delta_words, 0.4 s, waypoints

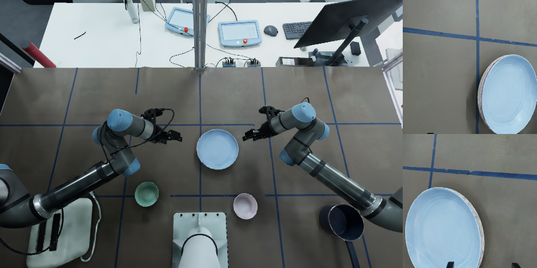R 240 937 283, -50 86 -9, 85 51 14, 67. L -130 888 258, 52 86 0, 86 -52 -1, 88. Camera 1068, 0 95 31, 100 0 0

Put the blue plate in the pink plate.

R right 18 up 24 away 2 open 22 L right 0 open 1
